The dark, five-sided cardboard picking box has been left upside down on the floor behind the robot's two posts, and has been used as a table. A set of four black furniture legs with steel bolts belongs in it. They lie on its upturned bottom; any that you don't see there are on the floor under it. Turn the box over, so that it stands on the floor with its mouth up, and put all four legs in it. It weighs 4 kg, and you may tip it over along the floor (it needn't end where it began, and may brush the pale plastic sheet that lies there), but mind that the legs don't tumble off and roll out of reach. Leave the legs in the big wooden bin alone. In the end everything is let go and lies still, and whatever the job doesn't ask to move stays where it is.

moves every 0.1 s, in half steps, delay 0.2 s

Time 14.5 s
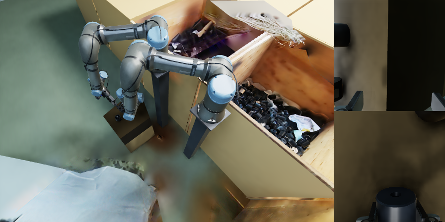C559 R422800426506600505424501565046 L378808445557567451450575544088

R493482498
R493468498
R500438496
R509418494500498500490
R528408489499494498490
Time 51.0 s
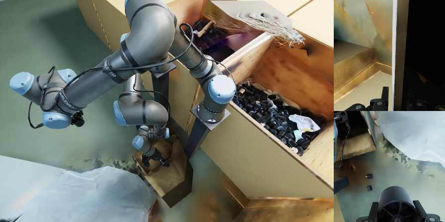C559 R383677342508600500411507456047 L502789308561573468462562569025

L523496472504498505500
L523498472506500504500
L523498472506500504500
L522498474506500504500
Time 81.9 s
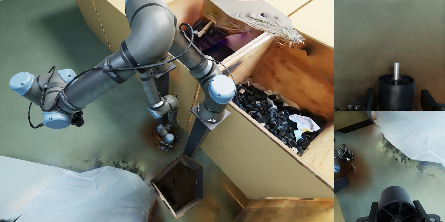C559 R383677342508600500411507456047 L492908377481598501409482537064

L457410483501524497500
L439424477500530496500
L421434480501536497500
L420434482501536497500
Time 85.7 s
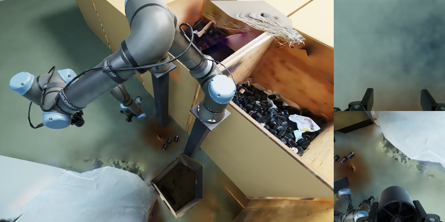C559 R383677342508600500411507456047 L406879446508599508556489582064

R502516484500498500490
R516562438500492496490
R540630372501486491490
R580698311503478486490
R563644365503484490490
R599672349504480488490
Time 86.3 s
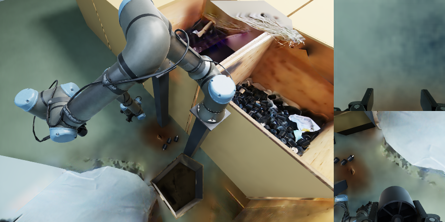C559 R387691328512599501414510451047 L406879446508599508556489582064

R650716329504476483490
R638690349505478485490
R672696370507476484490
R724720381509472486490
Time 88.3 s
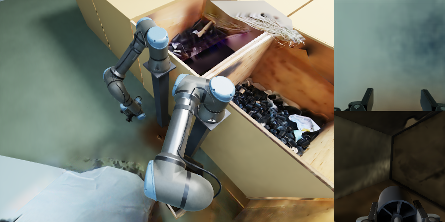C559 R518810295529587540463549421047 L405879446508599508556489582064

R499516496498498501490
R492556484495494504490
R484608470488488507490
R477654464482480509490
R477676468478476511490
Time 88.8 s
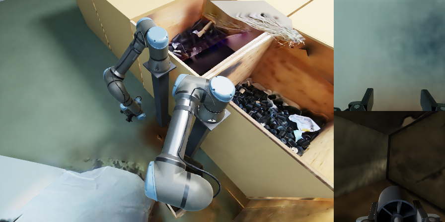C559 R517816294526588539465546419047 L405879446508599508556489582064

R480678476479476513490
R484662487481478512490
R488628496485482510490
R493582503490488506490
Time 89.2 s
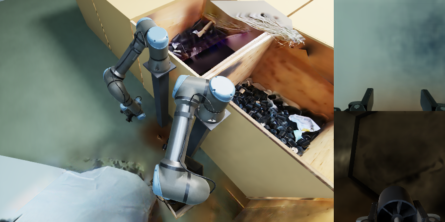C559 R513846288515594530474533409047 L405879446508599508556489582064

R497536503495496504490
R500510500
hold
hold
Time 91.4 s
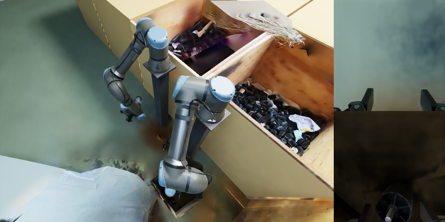C559 R511868288510596526479527406064 L405879446508599508556489582064

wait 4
R498476494
R496452489
R492410486500502500512
R490386485498502501512
R487368494498506501512
R485368495499510503500
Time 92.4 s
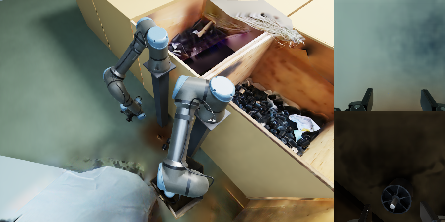C559 R511858288510596526479528406069 L405879446508599508556489582064

R483370500501512502500
R482370498501512502500
R481370501499510503500
R484368502499512503500
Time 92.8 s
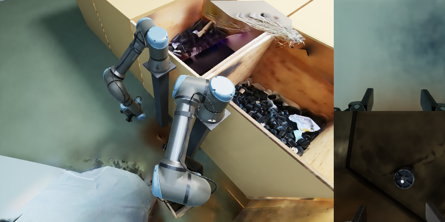C559 R509834288510596526473528408076 L405879446508599508556489582064

R484368502499512503500
R483368500499512503500
R483370500499510503500
R483370500500510504500
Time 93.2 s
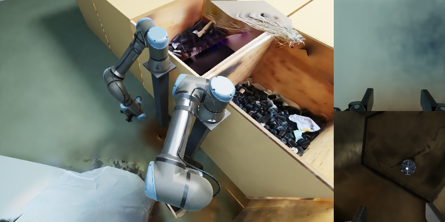C559 R506810289511596526466528410076 L405879446508599508556489582064

R484370502501512504500
R484368504501512504500
R484368504501512502500
R484370504499510503500
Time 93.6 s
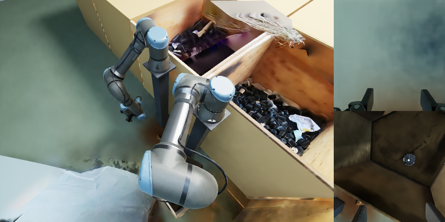C559 R503787290511596525460527413076 L405879446508599508556489582064

R489416500498508501500
R493464498
hold
hold
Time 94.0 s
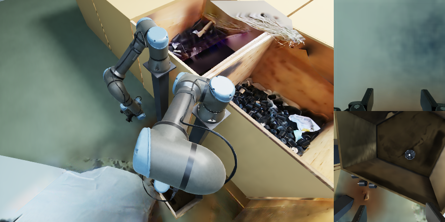C559 R501767291511596525455527415076 L405879446508599508556489582064

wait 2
R490510497501504502500
R460540496497514503500
R418584500494530507500
R374630513491548510500
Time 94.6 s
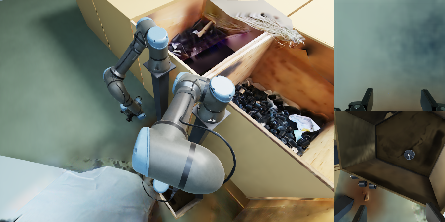C559 R500769290511596524453527416076 L405879446508599508556489582064

R345664538491560514500
R328688572490568517500
R329702613490572519500
R346708649490576519500
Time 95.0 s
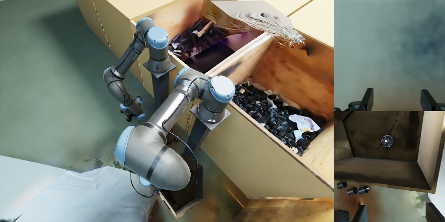C559 R477792294511598515428518433076 L405879446508599508556489582064

R374700672490574519500
R410680680492568518500
R442650669495558515500
R469612639498544512500
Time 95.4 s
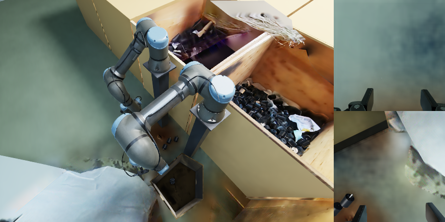C559 R450829320504600506404505472076 L405879446508599508556489582064

R488570589498528507500
R496530538499512503500
R499508509
hold
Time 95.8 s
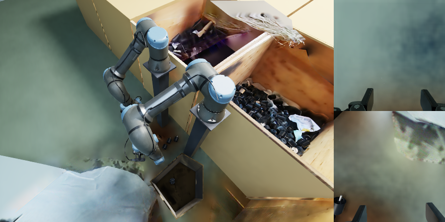C559 R445848343498600504400498497076 L405879446508599508556489582064

hold
hold
R506514509500504500500
R529556536502512495500
R568612574503522486500
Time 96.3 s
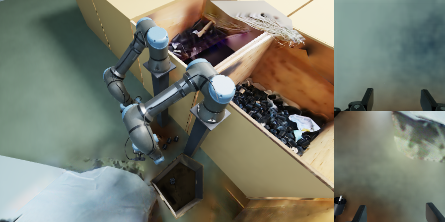C559 R445849344498600504400499498076 L405879446508599508556489582064

R610656605506532478500
R644674619508538476500
R667668619509540475500
R671646607508538476500
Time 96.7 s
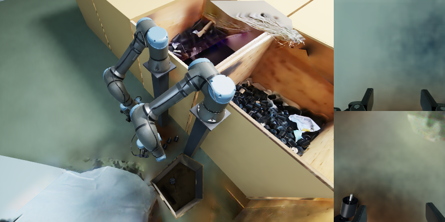C559 R458869357508600506401507513076 L405879446508599508556489582064

R653610582505532479500
R604568551503522486500
R550530523502510493500
R514508507
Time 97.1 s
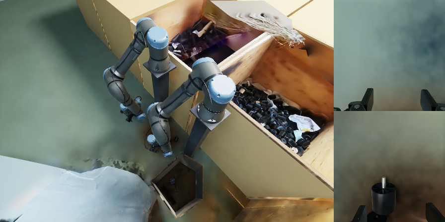C559 R486894375523597506408520535076 L405879446508599508556489582064

hold
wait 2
R507510502
R512520502
R513528501501498502500
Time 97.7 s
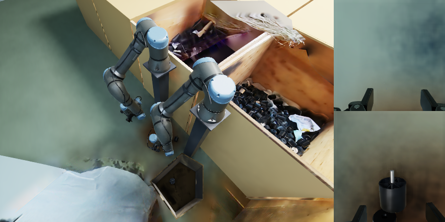C559 R490896377525597506410521538076 L405879446508599508556489582064

R512528502
R510530503
R510530503
R510530503
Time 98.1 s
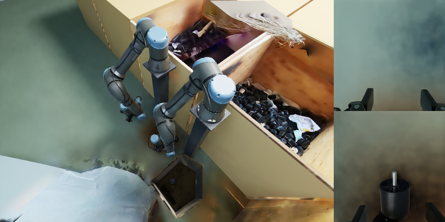C559 R492901377524597507409520537076 L405879446508599508556489582064

R510528503
R507528502
R510528503
R507524502
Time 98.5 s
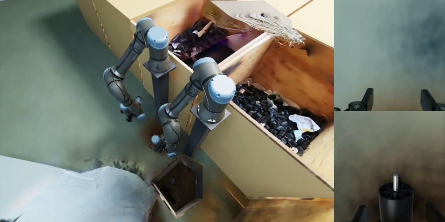C559 R493906377524597507409520537076 L405879446508599508556489582064

R505518502
R503510501
R502506499
R502502499
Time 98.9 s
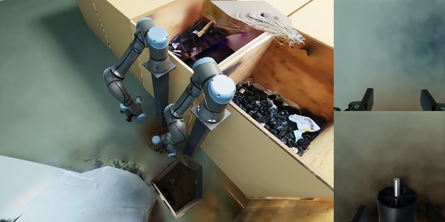C559 R494910378524597507409520537076 L405879446508599508556489582064

hold
R500498500500500500460
R496498500500500500460
R496498500500500500460
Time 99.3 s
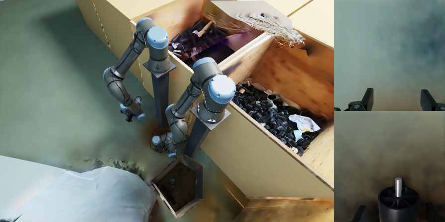C559 R495911378525597507409521537076 L405879446508599508556489582064

R497500499500500500460
R505502502500500500460
R503500501500500500460
R500500500500500500460
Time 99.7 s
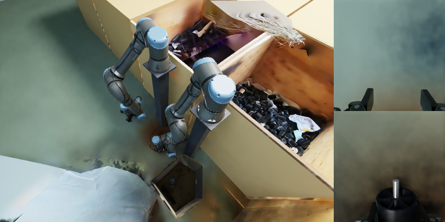C559 R494910377525597507409521537047 L405879446508599508556489582064

R500500500
R500498500
hold
hold
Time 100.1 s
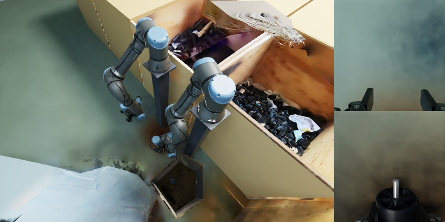C559 R494910378525597507409520537047 L405879446508599508556489582064

R495498498
R493482498
R488466498
R489430500499502498490
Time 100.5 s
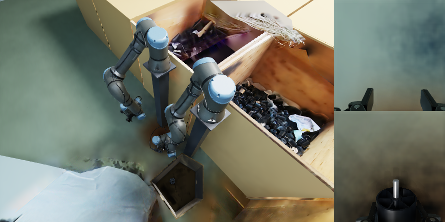C559 R495910378525597507409521537047 L405879446508599508556489582064

R494408502499504498490
R513392510499512498490
R523396515499520498490
R538398519501524497490
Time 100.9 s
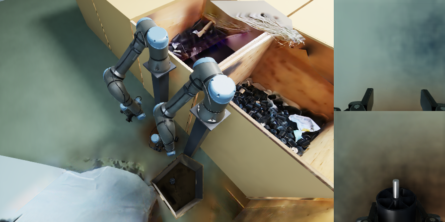C559 R494897378526596506410522538047 L405879446508599508556489582064

R538398519501524497490
R537398518501524497490
R539398517499526496490
R537396513499526496490
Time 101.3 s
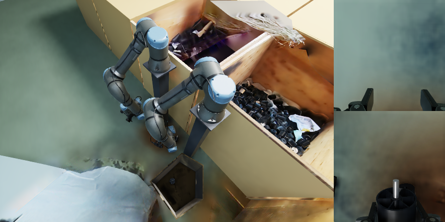C559 R500879381528596503417523551047 L405879446508599508556489582064

R539396512499524496490
R524434508499516498490
R510472503500506500490
hold
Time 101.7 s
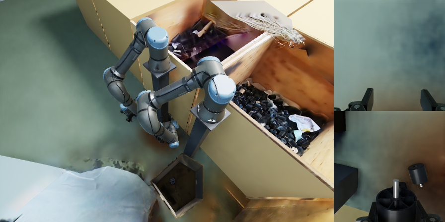C559 R508861384531595498426525563047 L405879446508599508556489582064

hold
R504498500
R504498500
hold
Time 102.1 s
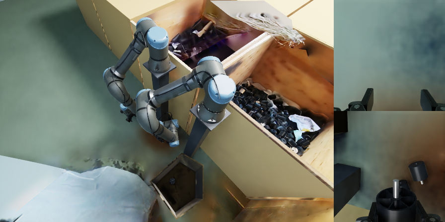C559 R507859384530595497427525564047 L405879446508599508556489582064

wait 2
R494494496
R480480482502494499490
R460454458501488497490
R441428431503480497490
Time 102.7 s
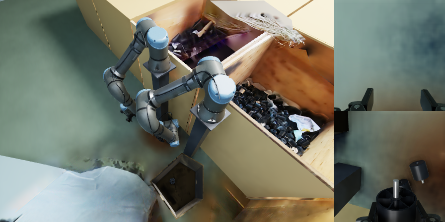C559 R508859384530595498427525563047 L405879446508599508556489582064

R433404406505476496490
R435386384507470497490
R446366364507466497490
R466352350507464497490
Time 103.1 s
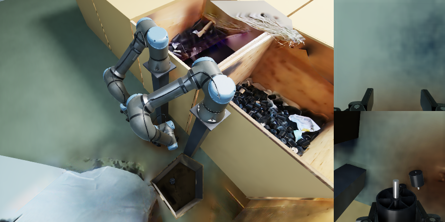C559 R498845371533594504420525554047 L405879446508599508556489582064

R489340341507462497490
R516336343510462498490
R539334353511460500490
R561340373511462500490
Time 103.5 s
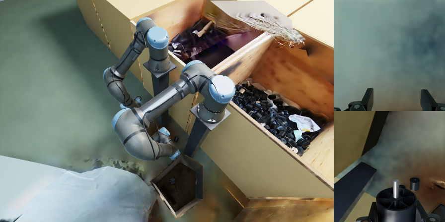C559 R494818344532593517410524536047 L405879446508599508556489582064

R574348393509464501490
R578360415507468502490
R576378438508470503490
R567400458506476504490
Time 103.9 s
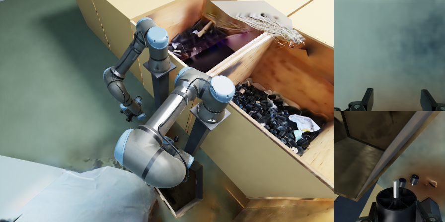C559 R505790322526592530404523515047 L405879446508599508556489582064

R552426473505482502490
R531454486503490501490
R514478492
R504494499
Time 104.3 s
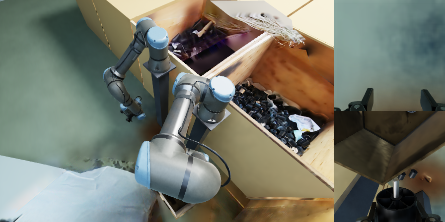C559 R516773315520591537402520502047 L405879446508599508556489582064

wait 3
R500508494
R500532485
R502568471503500497490
R506604461504500494490
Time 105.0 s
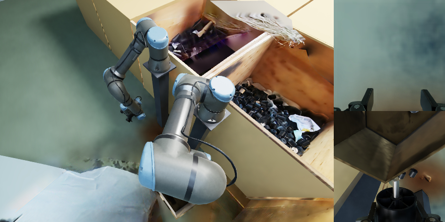C559 R517772314519591537402520501047 L405879446508599508556489582064

R510634455508502493490
R514658458508502493490
R518676463510504492490
R522686474509504490490
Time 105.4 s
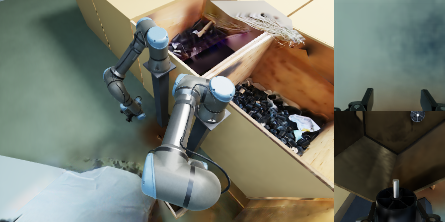C559 R518791306522589540403523502047 L405879446508599508556489582064

R529688486510504492490
R532686498510504492490
R533676513510502492490
R533658524510504492490
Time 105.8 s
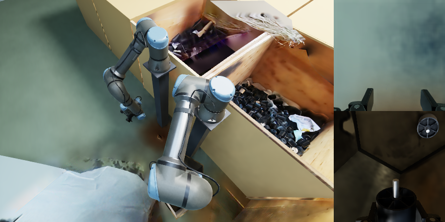C559 R522824301528585544404528506047 L405879446508599508556489582064

R531636531509502494490
R527612530507502495490
R522584528505502496490
R514550520
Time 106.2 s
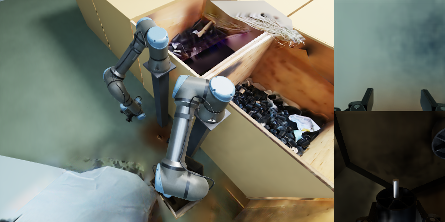C559 R528852304532582548406532509047 L405879446508599508556489582064

R507522512
R502506506
R500502504
R500502504
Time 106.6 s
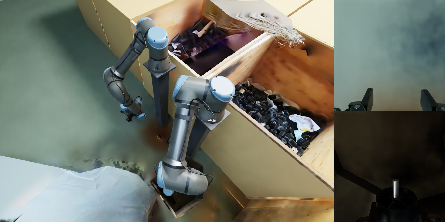C559 R530861307534581548406533511047 L405879446508599508556489582064

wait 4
R501510502
R501522502
R501530502
R501532502
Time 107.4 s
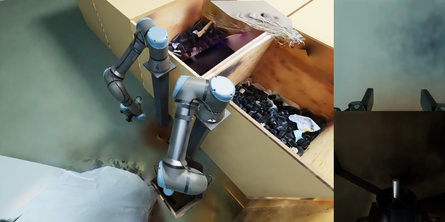C559 R530862308534580549406533511047 L405879446508599508556489582064

R501524502
R500518500
R500510500
R500510500
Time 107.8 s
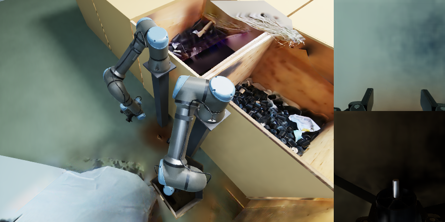C559 R530867308534580549406533511047 L405879446508599508556489582064

R501506502502500499517
R500502500502500499517
R500500500502500499517
R500500500500500500514
